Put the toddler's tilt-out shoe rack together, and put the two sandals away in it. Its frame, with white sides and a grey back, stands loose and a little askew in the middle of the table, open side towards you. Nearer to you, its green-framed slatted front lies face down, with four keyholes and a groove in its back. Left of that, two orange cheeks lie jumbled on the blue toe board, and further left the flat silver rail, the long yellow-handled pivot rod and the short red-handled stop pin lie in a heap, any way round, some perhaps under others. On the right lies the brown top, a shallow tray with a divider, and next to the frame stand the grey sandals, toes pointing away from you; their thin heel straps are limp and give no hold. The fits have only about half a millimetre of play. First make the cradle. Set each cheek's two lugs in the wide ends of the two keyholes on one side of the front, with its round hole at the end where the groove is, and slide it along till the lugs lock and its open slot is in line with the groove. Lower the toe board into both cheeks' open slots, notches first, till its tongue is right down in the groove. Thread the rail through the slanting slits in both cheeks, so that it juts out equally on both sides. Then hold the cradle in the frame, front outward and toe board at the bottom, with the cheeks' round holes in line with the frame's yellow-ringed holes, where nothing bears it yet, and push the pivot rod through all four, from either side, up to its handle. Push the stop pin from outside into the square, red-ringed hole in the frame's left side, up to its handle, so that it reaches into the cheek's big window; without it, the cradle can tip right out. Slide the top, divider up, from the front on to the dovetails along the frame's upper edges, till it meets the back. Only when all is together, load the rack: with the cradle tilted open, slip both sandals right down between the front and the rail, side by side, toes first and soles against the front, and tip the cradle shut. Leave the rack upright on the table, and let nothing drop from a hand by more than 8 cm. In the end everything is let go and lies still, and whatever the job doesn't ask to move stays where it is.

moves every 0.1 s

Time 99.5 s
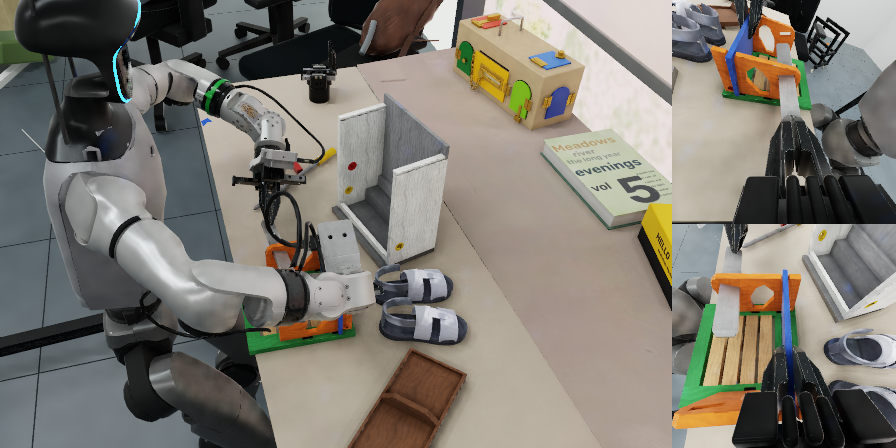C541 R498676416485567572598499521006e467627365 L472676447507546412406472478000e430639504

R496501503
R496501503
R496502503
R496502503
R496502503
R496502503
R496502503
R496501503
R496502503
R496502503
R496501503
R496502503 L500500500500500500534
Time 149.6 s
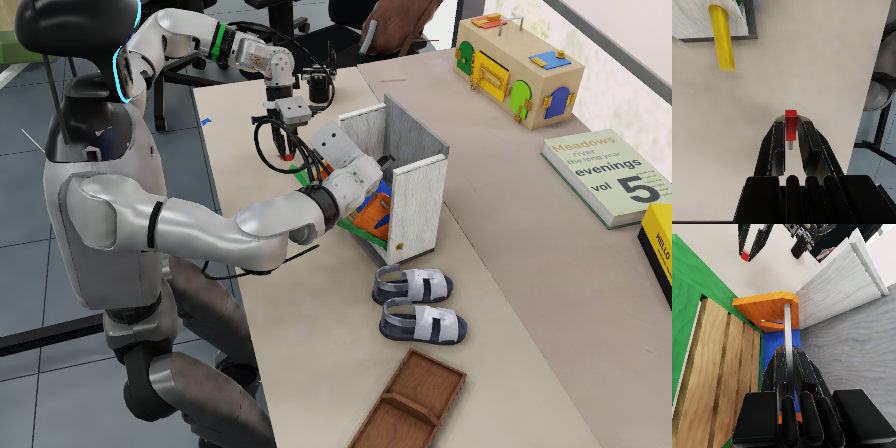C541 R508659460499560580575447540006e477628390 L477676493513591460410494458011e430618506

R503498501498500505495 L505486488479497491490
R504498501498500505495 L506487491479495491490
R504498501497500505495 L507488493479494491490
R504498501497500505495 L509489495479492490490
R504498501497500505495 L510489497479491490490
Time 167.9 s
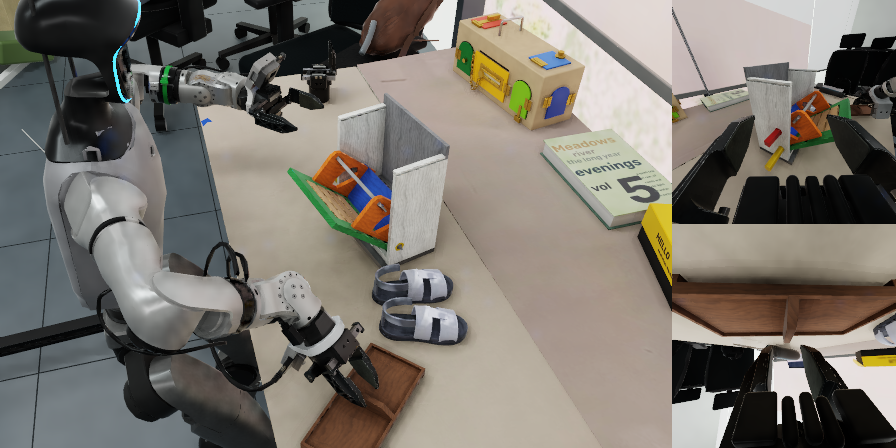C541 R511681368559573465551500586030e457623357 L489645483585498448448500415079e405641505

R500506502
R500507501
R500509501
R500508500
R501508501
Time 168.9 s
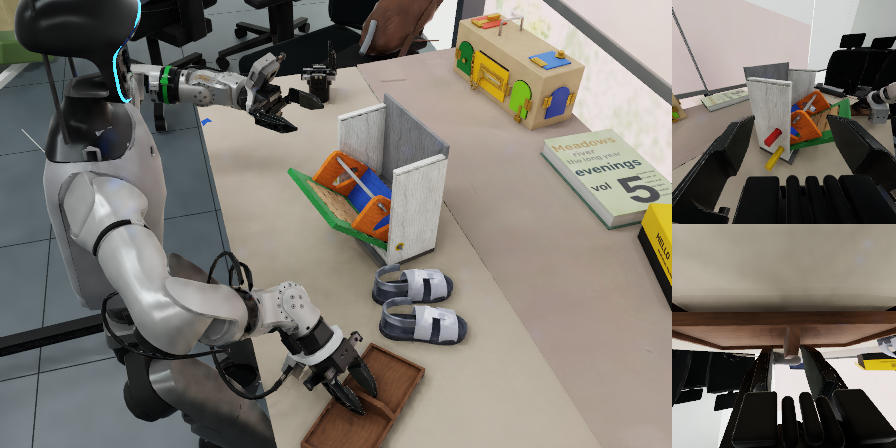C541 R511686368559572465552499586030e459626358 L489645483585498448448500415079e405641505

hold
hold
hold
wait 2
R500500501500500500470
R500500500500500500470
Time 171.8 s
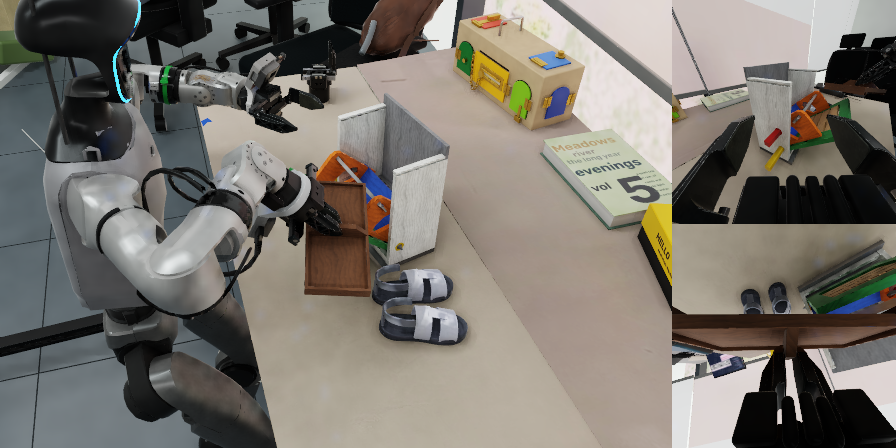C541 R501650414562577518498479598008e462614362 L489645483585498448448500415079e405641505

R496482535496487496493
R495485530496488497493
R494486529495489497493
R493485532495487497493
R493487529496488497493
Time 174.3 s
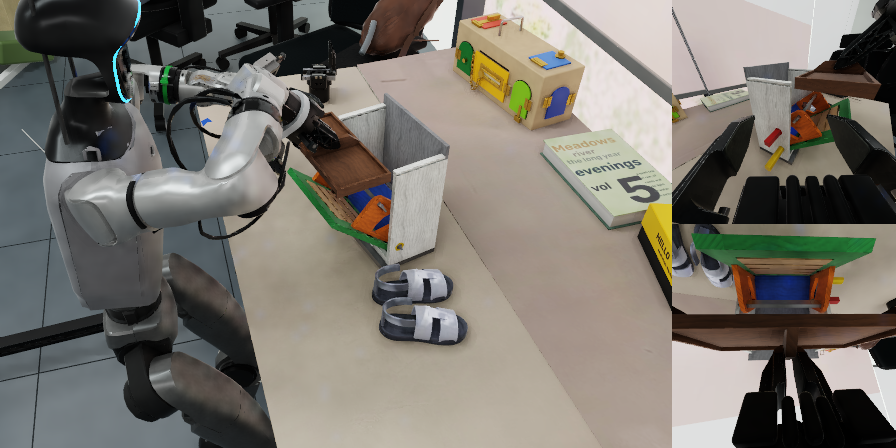C541 R500637448560573532453500588008e473604388 L489645483585498448448500415079e405641505

R500497501
R500498501
hold
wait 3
R500501500
R500501500500498499493
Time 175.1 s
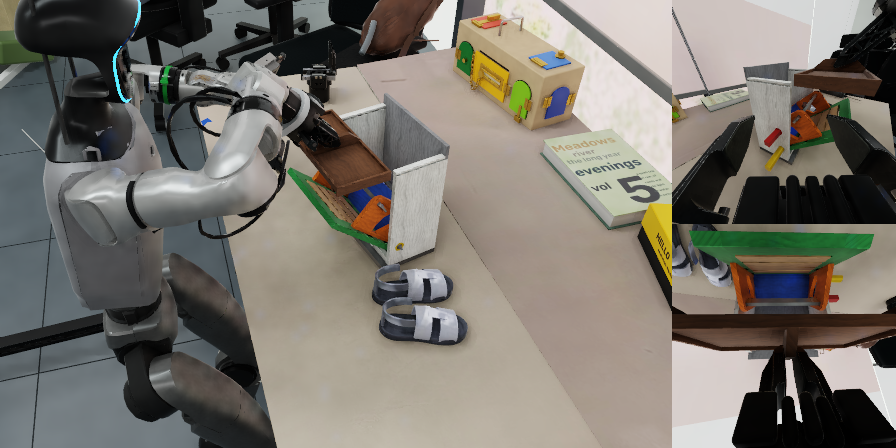C541 R500636449560573533453499588008e473604388 L489645483585498448448500415079e405641505

R501502501
R502502500500497499493
R504502500
R505502500
R506502500
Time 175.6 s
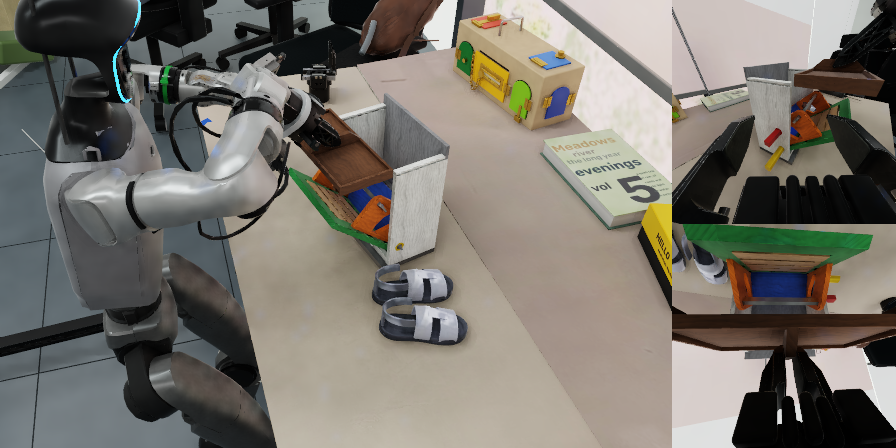C541 R501636449559573535450498587008e473604388 L489645483585498448448500415079e405641505

R505502501
R505503501
R505503501
R505502501
R505503501
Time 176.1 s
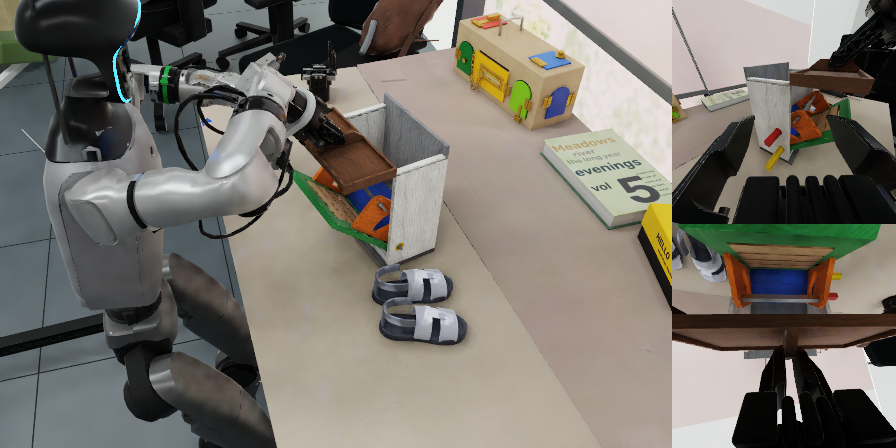C541 R502636450559573535450498587008e473604389 L489645483585498448448500415079e405641505

R504502501
R504502501
R505502501
R506502501
R505501501
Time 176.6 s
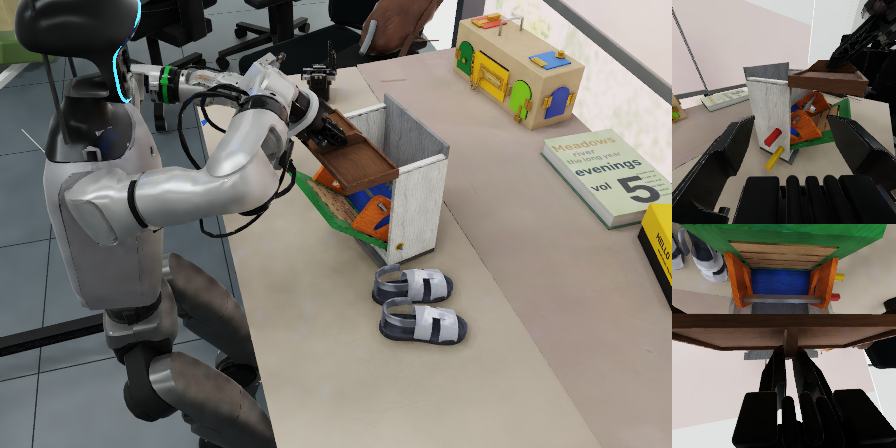C541 R503637450559573534450499587008e474604389 L489645483585498448448500415079e405641505

R504500502
R502500502
R502500501
R502500501
R502500501
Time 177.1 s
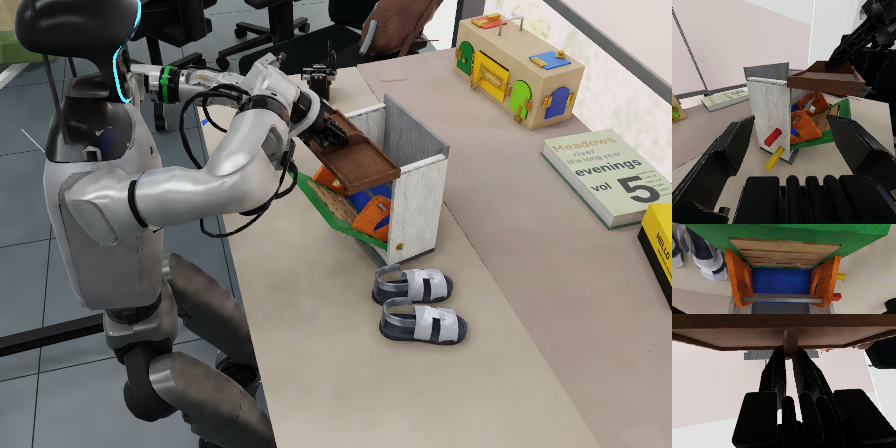C541 R504637450559573534450499587008e474604390 L489645483585498448448500415079e405641505

hold
hold
hold
hold
R505500503
R509500506
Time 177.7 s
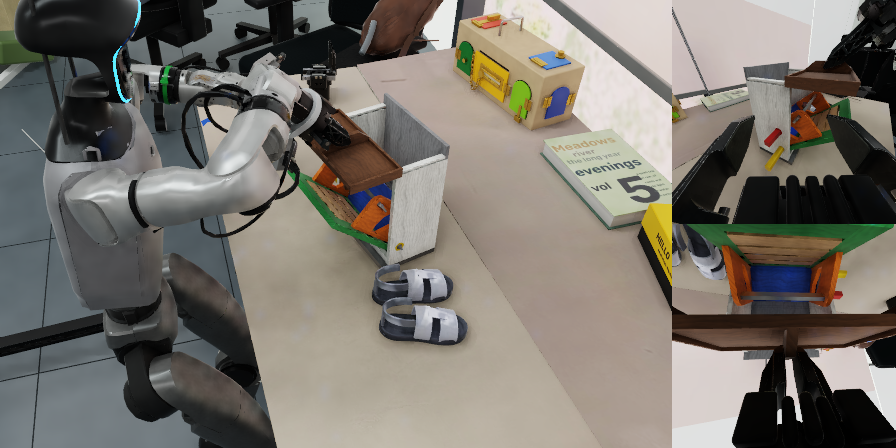C541 R504637451559573535450499587008e474604390 L489645483585498448448500415079e405641505

R512500507
R513500507
R513500506
R512500506
R507500504498500500514
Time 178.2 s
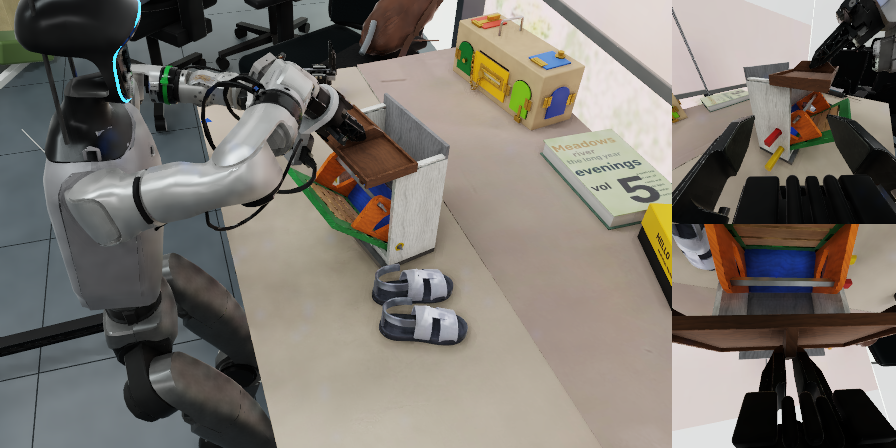C541 R511637454559572535451498587009e474605394 L489645483585498448448500415079e405641505

R503500501498500500510
R500500499498499499506
R499501497
R499501497
R499501497
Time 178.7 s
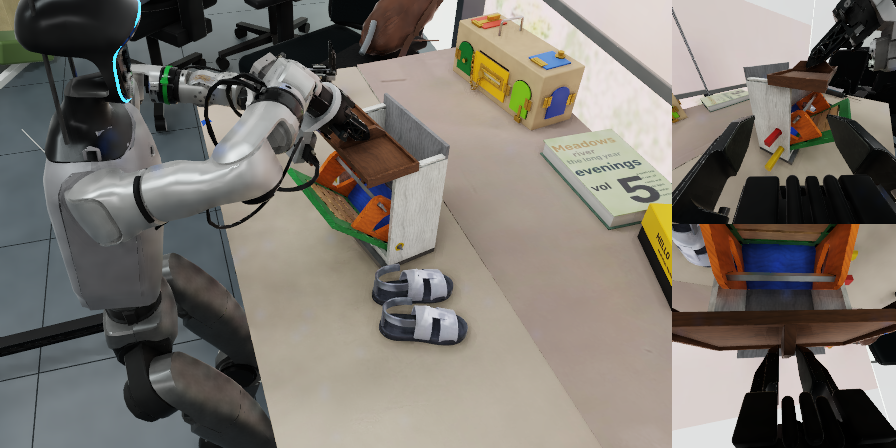C541 R511637455560572535451498587017e474605394 L489645483585498448448500415079e405641505

R487498491
R475494486
R465495485
R465498488
R470500489
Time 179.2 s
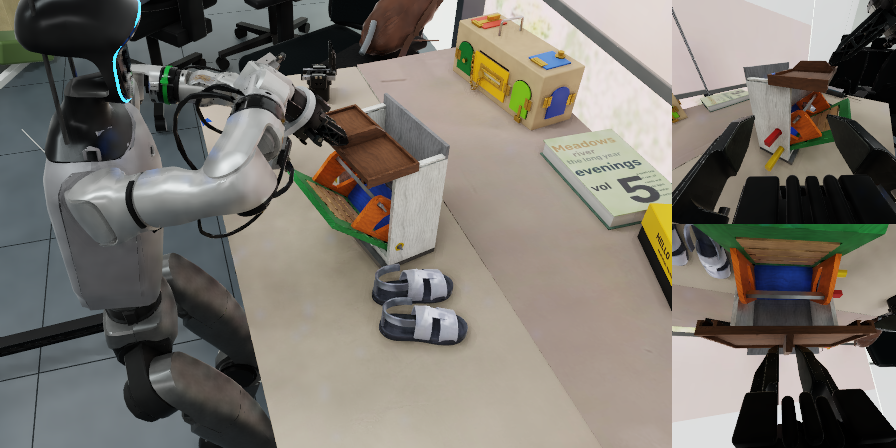C541 R502635448561572534451500587017e473603388 L489645483585498448448500415079e405641505

R475501491
R480501493
R487506496
R493509498
R497511499
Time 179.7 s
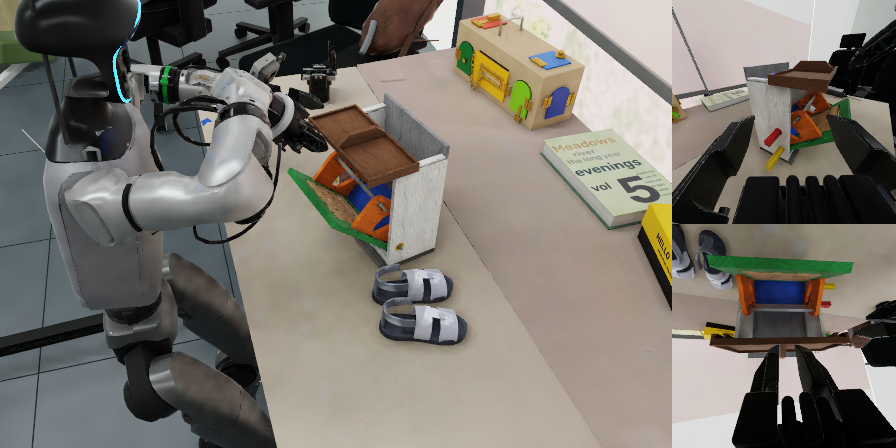C541 R495636446560572535450499587017e472603385 L489645483585498448448500415079e405641505

R499510499
R500510499
R500511499
R500510499
R499507499
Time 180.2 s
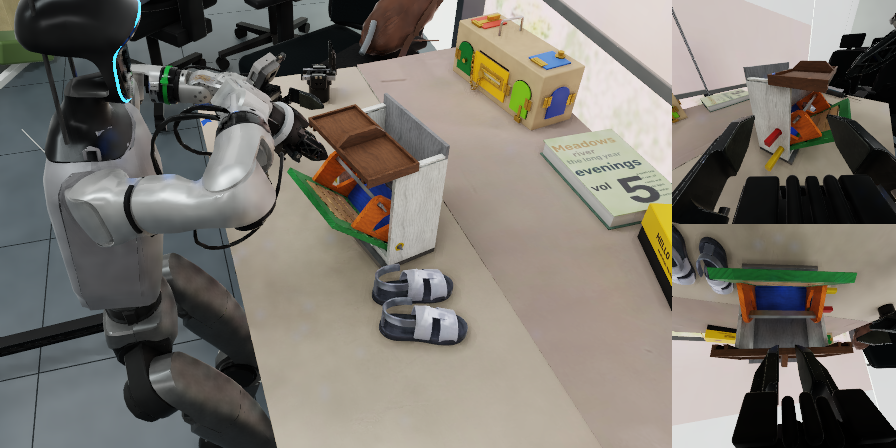C541 R495639446560572535451499587017e473605384 L489645483585498448448500415079e405641505

R499504500
R499503500
R500503500
R500503500
R500502500
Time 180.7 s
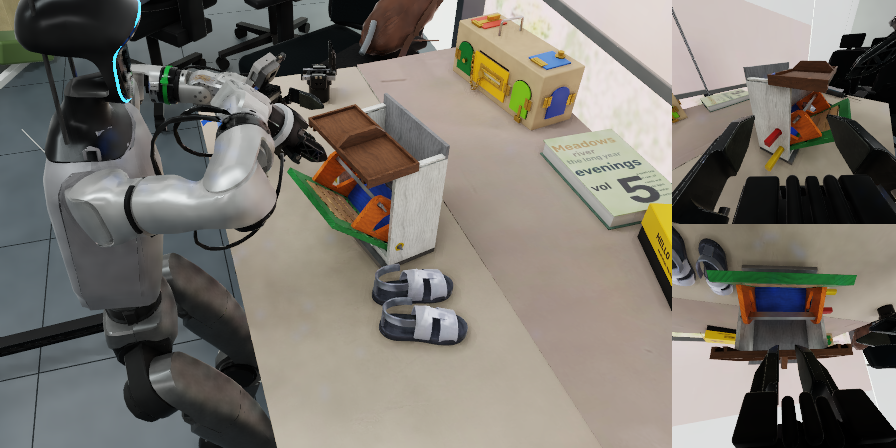C541 R495640446560572535451499587017e473606385 L489645483585498448448500415079e405641505

hold
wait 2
R503500501
R505500503
R507500504
R508500504
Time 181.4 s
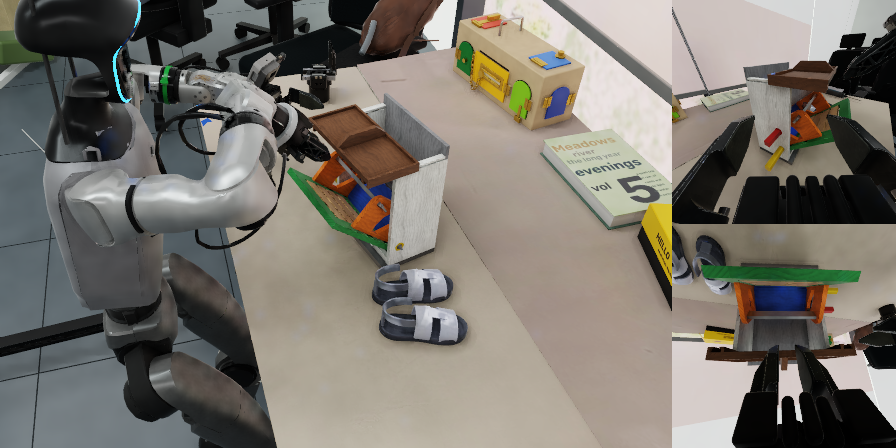C541 R496640447560572534451499587017e473606385 L489645483585498448448500415079e405641505

R508499503
R506499502
R505499503
R506498504
R506498504
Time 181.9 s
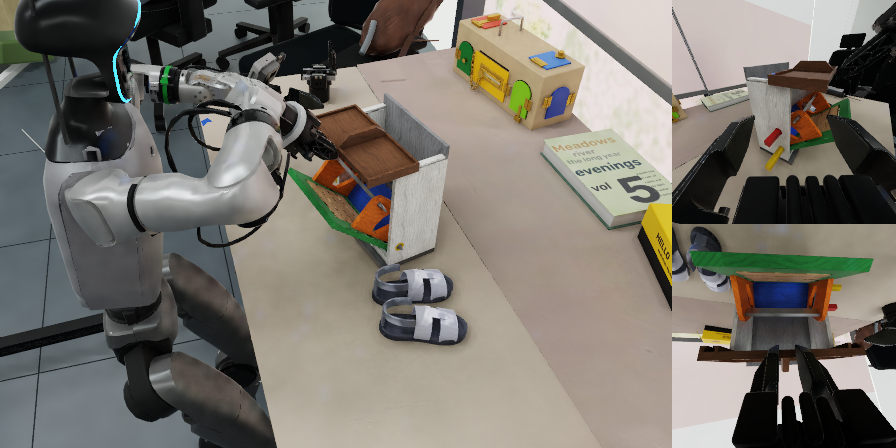C541 R499640448559573534451499587017e474606387 L489645483585498448448500415079e405641505

R506498503
R507497504
R506497503
R507497504
R507496504
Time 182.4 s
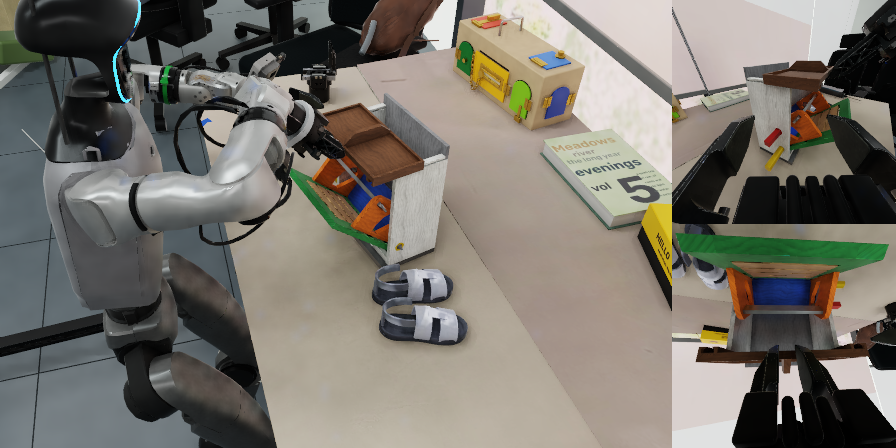C541 R502641449559573534451499587017e474606388 L489645483585498448448500415079e405641505

R506496504
R506495504
R507496504
R506495504
R506496504
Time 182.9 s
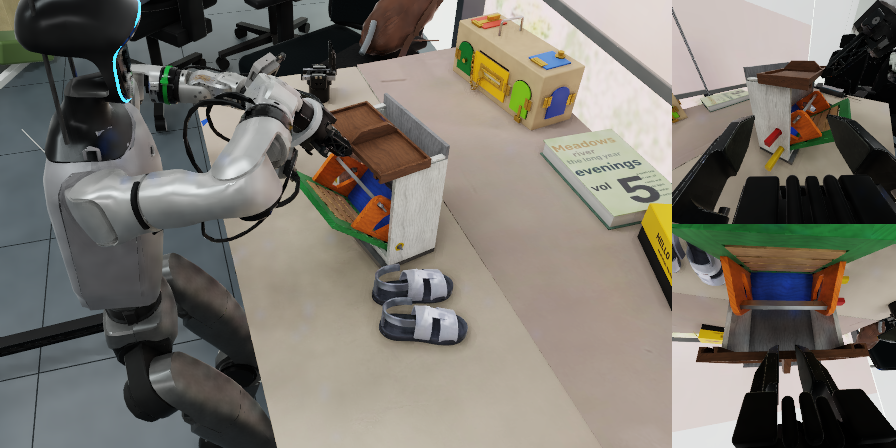C541 R504641451559573534451499587017e475606390 L489645483585498448448500415079e405641505

R507496504
R506496504
R506495504
R507495505
R506495504
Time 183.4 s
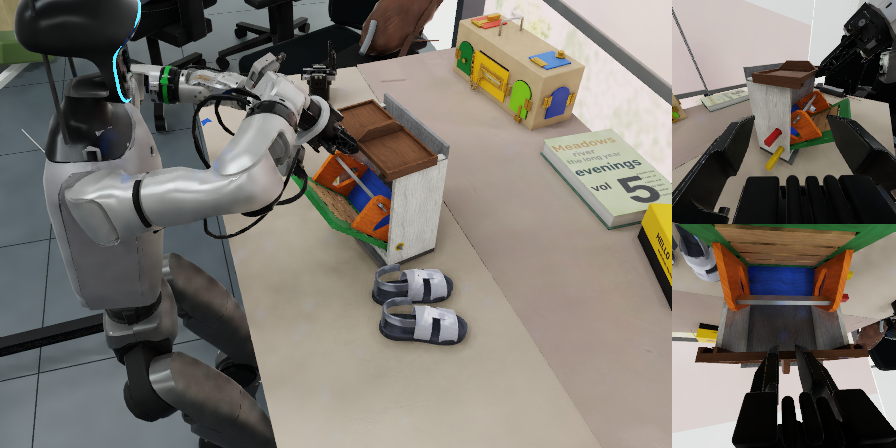C541 R507641452559573534451499587017e475606392 L489645483585498448448500415079e405641505

R507495504
R507495504
R506495504
R505495503
R505495503
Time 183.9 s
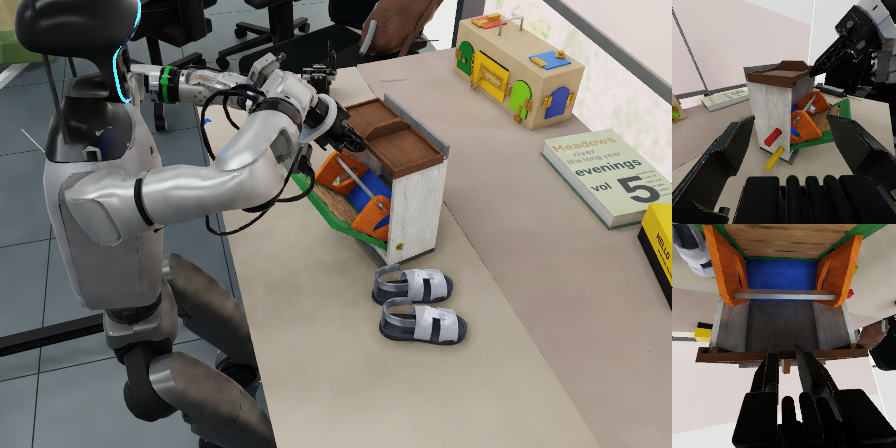C541 R510641454559573534451499587017e475606394 L489645483585498448448500415079e405641505

R505495503
R505494504
R504494503
R502495502
R501494501
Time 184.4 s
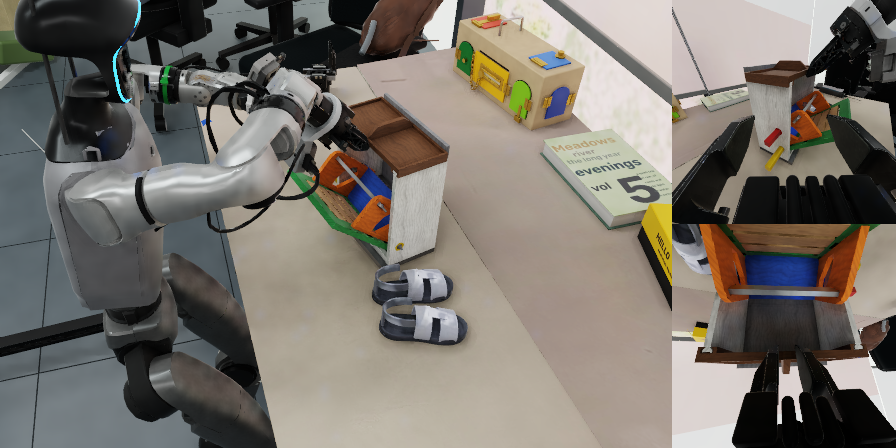C541 R511641454559574534451499587017e475606395 L489645483585498448448500415079e405641505

R501494501
R501494501
R501494501
R501495501
R501495501
R501495501
R494496491
R487497482502502499500
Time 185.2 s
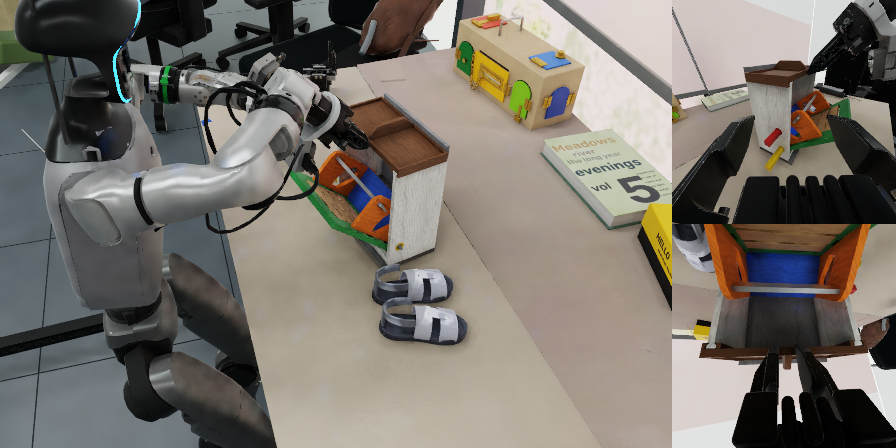C541 R511640454560572534451499587017e475606394 L489645483585498448448500415079e405641505

R492501471502506497540
R498511467501508497540
R502511473501507497532
R506511472501508496513
R509513469501509496500
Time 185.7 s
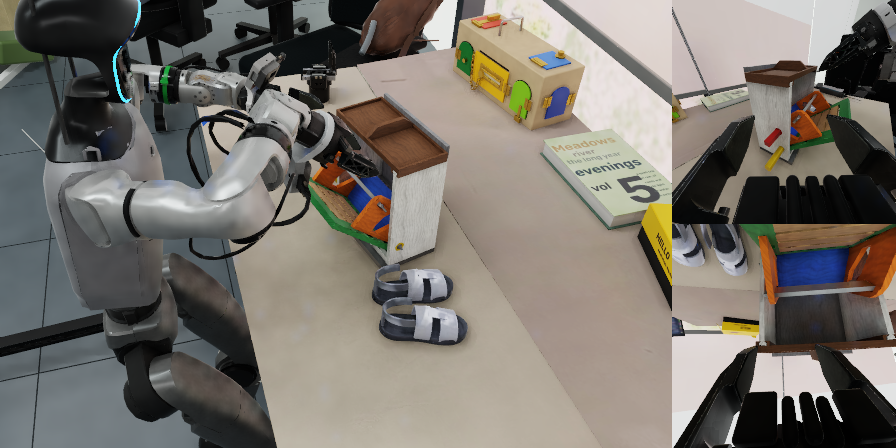C541 R513639439571565529464498593063e473608381 L489645483585498448448500415079e405641505

R509513471501509497500
R504518472500507500500
R502523469499508503500
R500522472499506504500
R495526475498504507500
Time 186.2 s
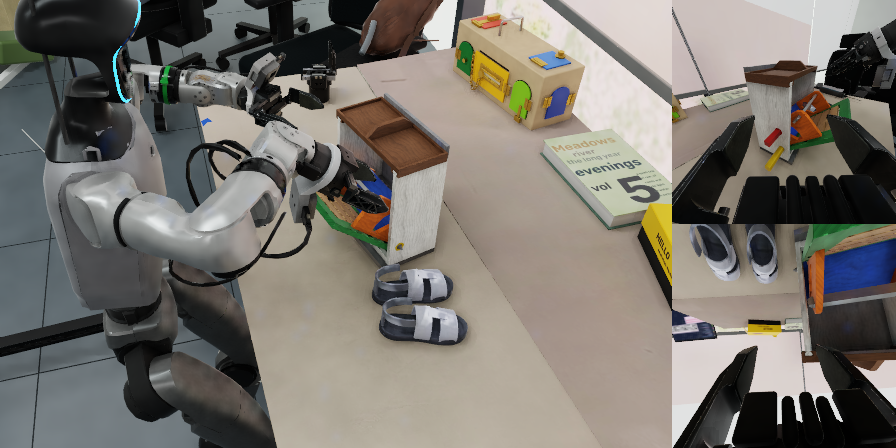C541 R516644425575563520478496597063e470612372 L489645483585498448448500415079e405641505

R492531473498504511500
R491533473498504512500
R488535474498503514500e492513485
R486539474497502515500e492513486
R486536476498502515500
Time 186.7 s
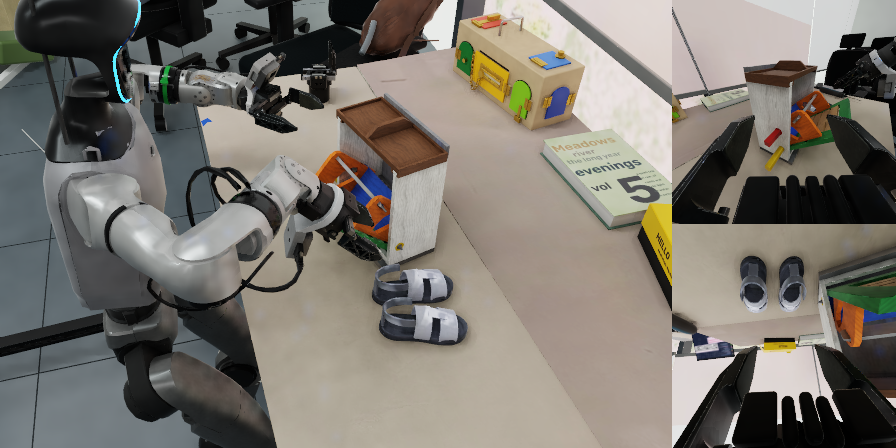C541 R514655413567573513486495599063e466615365 L489645483585498448448500415079e405641505

R489536479498503512500
R490543479498504511500
R492541481498504509500
R497540485497505503500
R500542489497505500500
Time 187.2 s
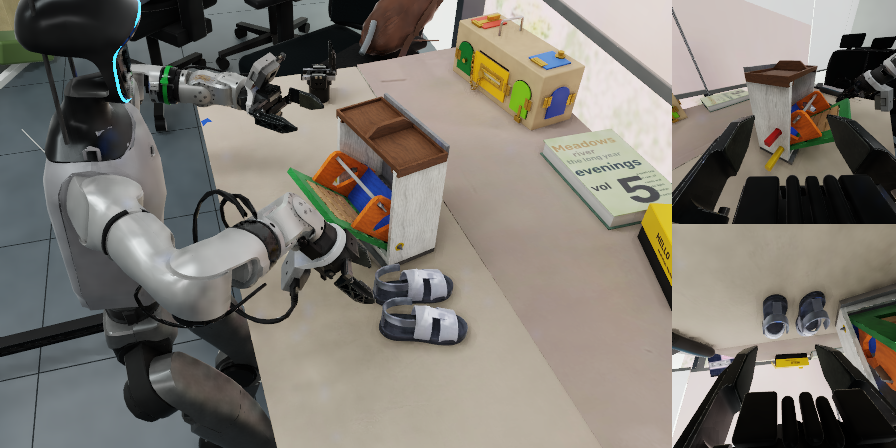C541 R513668406561579508494495600063e464619363 L489645483585498448448500415079e405641505

R501541491497505498500
R500527494498503499500
R499523496498503499500
R498524497498502499500
R498526497498502500500
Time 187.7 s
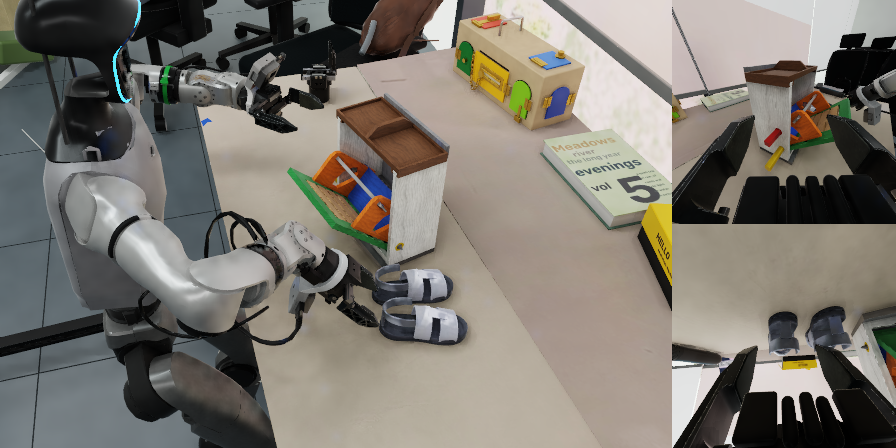C541 R515679404566575502501497600063e466626365 L489645483585498448448500415079e405641505

R498522497498502500500
R497520498498502500500
R495519498
R495517497498501501500
R495517498
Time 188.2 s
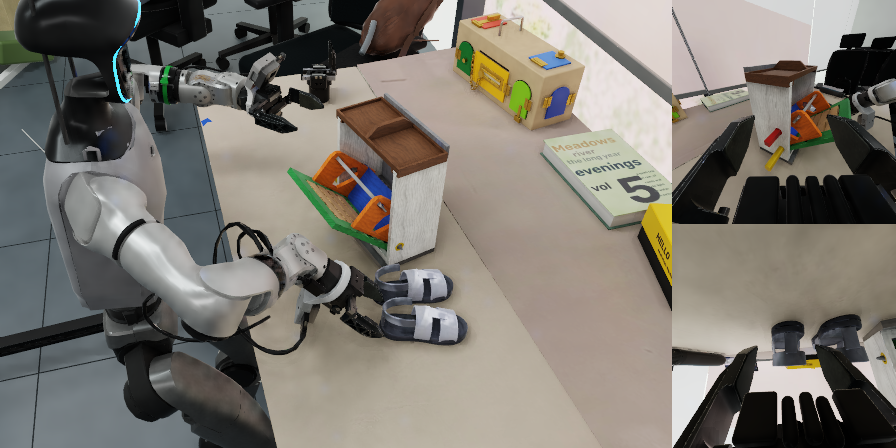C541 R517684403569572498505497600063e467631367 L489645483585498448448500415079e405641505

R494517499498500502500
R494517498498500502500
R493514499498500502500e498511500
R492511499498500503500
R492508500499499503500
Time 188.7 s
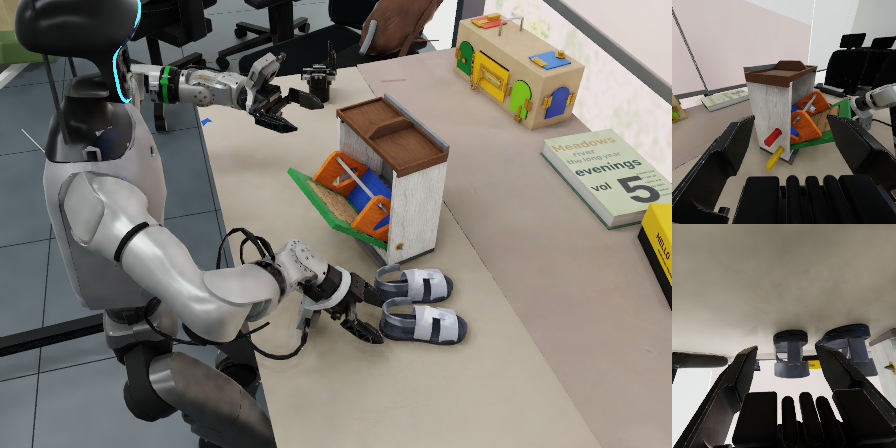C541 R518687402570571496507498600063e467633367 L489645483585498448448500415079e405641505

R492507501499498503500
R492509501499498504500
R491509500499498504500
R493507500499499503500
R495505501
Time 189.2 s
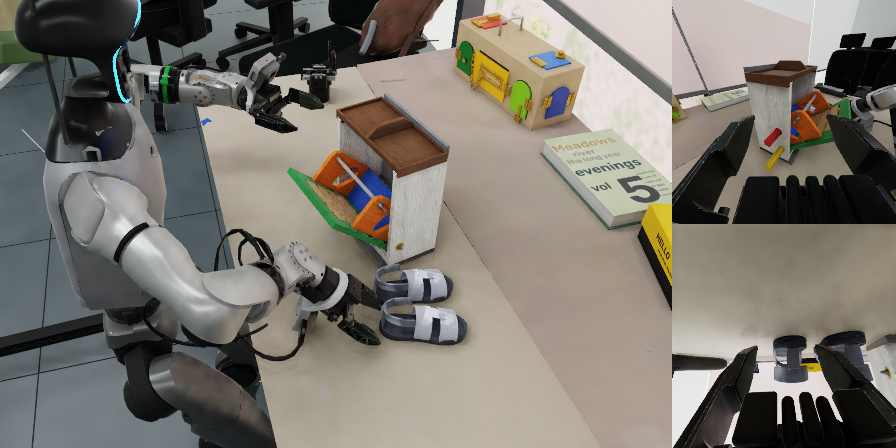C541 R516688402569572497506499600063e467634367 L489645483585498448448500415079e405641505

R498503500
R498502500
hold
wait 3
R503501500
R506501500
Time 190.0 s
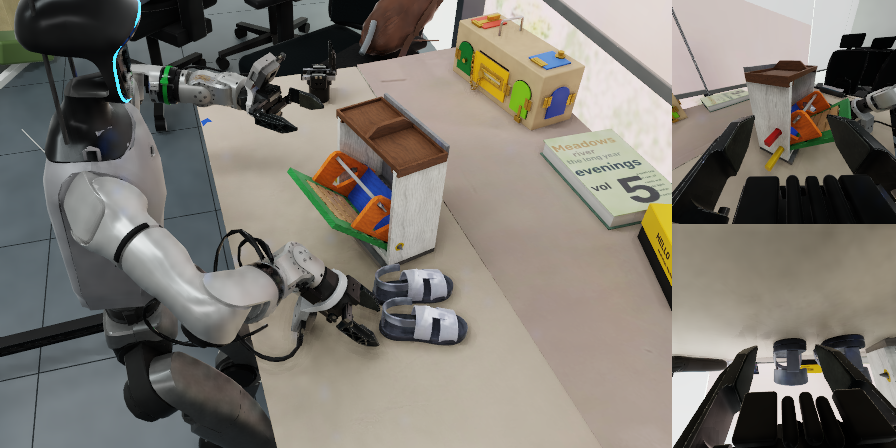C541 R516689402568573496505500600063e467634367 L489645483585498448448500415079e405641505

R506501500
R507500501
R509499502
R507499501
R507499501
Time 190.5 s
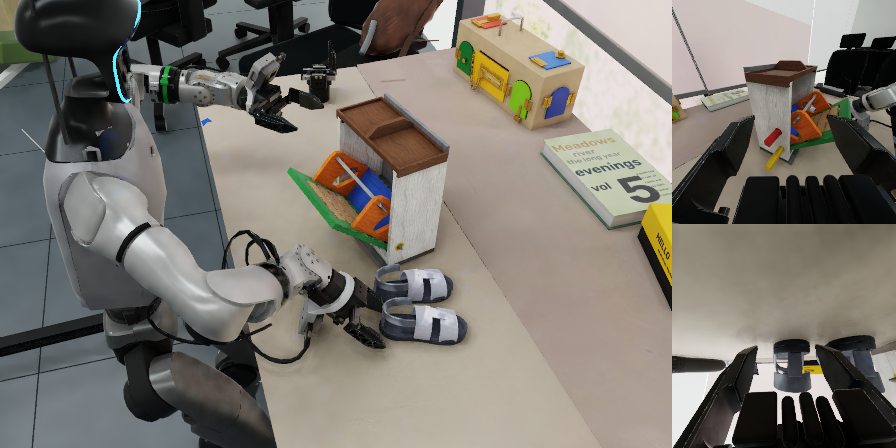C541 R518690402568573496505501600063e468635368 L489645483585498448448500415079e405641505

R508499501
R510500501
R510500501
R510500501
R510500501
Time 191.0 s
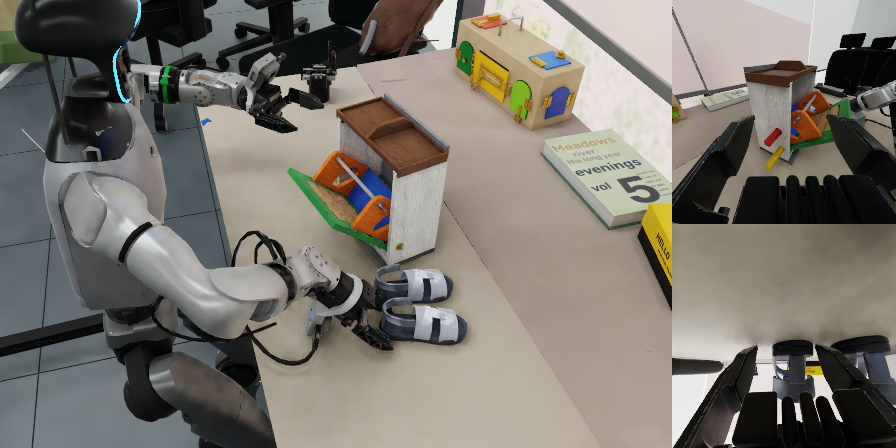C541 R522691402568573496505501600063e469635370 L489645483585498448448500415079e405641505

R507500501
R505501500
R502503501
R500500500
R500500500
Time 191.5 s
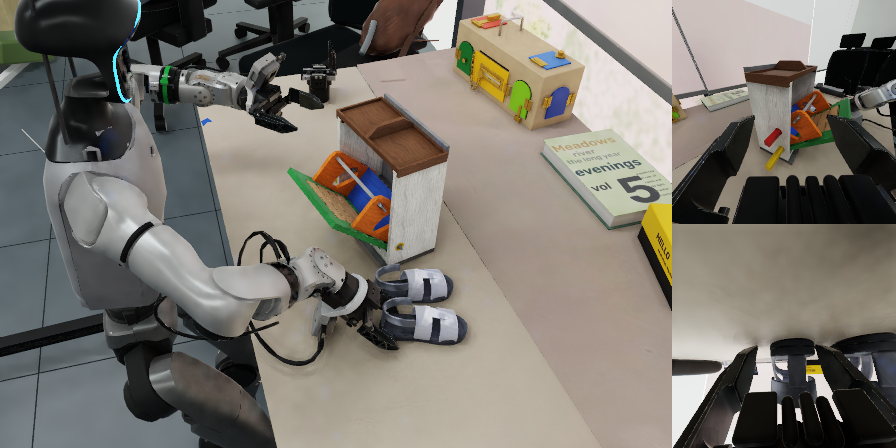C541 R523691402569572497505500600063e469635371 L489645483585498448448500415079e405641505

hold
hold
hold
R500500500500500500460
R500500500500500500460
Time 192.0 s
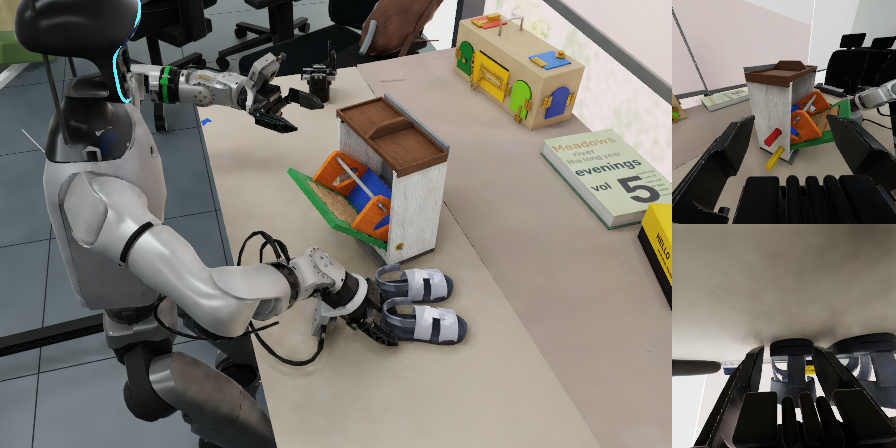C541 R523691403569572497505500600048e469635371 L489645483585498448448500415079e405641505

R500500499500500500460
R500500499500501500460
R500500499500501500460
R500500499500500500460
R498490495
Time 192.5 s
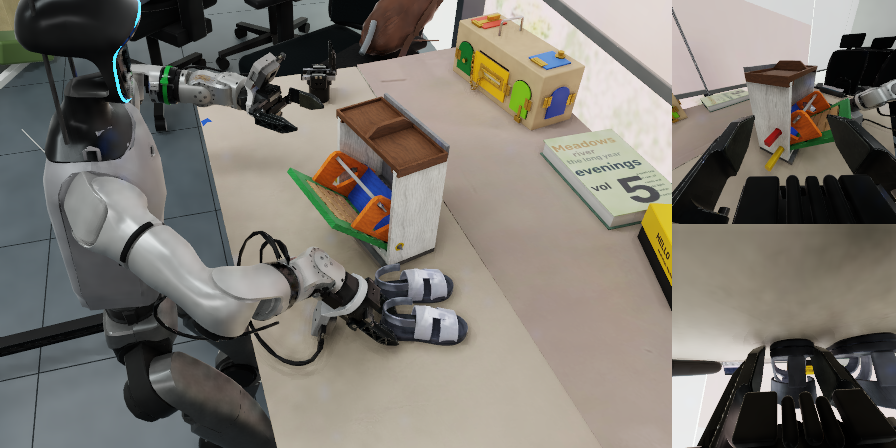C541 R523691402569572497505499600046e469635371 L489645483585498448448500415079e405641505

R496479490
R488460495498497503490
R483447504498495506490
R476441510497493509490
R472444510497492511490
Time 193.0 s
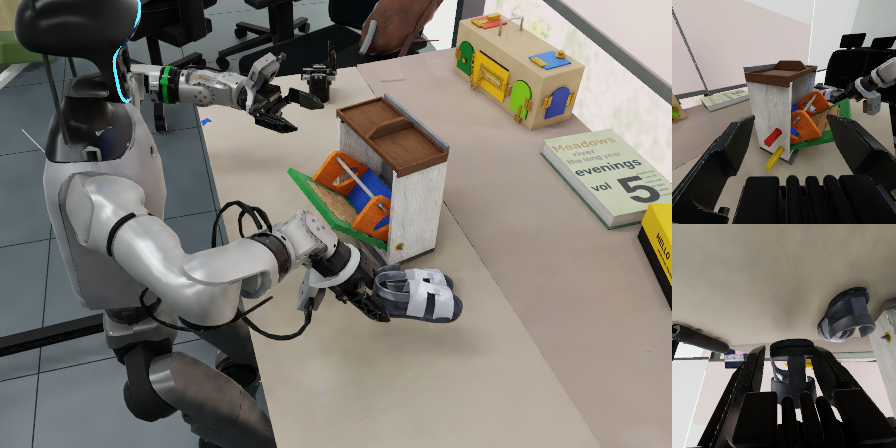C541 R517670399564577495501505600046e466622365 L489645483585498448448500415079e405641505

R471445512497491512490
R470447512497491512490
R467454519498490513490
R464460523499490514490
R466471528500490514490
